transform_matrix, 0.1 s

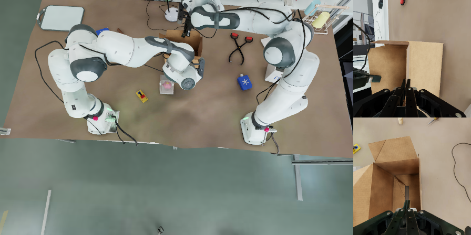R 488 -10 231, -2 33 -94, 100 1 -1, 0. L 342 -43 203, 80 1 -61, -61 -2 -80, 4. Camera -317 -10 1201, 26 1 -97, 6 -100 1
right matrix: -0.007 1.000 -0.017 0.488 0.945 0.012 0.327 -0.010 0.327 -0.014 -0.945 0.231; gripper: 0.000
left matrix: 0.019 -0.605 0.796 0.342 -1.000 -0.018 0.010 -0.043 0.008 -0.796 -0.605 0.203; gripper: 0.004

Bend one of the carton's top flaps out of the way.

right matrix: -0.008 1.000 -0.002 0.529 0.941 0.008 0.338 -0.004 0.338 0.000 -0.941 0.221
left matrix: 0.018 -0.608 0.794 0.340 -1.000 -0.016 0.010 -0.042 0.006 -0.794 -0.608 0.204; gripper: 0.000
